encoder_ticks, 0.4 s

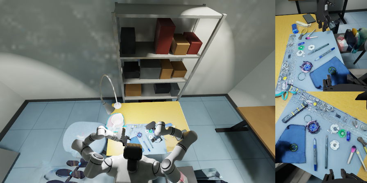R joints 59 66 -112 -118 -85 -104 224, 237 -189 132, 1 0 -100, 57 -82 0, 24. L joints -28 -82 94 130 90 87 -157, 201 49 141, 0 -63 -77, -100 1 -1, 48. Camera -66 -17 1199, 64 2 -77, 6 -100 3
2715,2795,776,704,1082,861,4596,24,1734,1110,3119,3530,3067,3043,265,48

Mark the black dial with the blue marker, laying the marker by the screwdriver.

done
